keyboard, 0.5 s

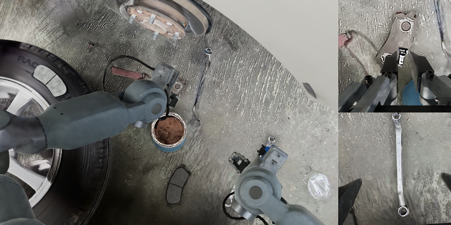R 224 1306 136, 14 96 24, 80 3 -60, 101. L -6 1359 356, 16 94 30, 89 -1 -45, 15. Camera 1434, 0 98 22, 100 0 0

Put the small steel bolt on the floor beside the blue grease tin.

R> x1 L> d56 f36 s11 k4 e7 j2 x15
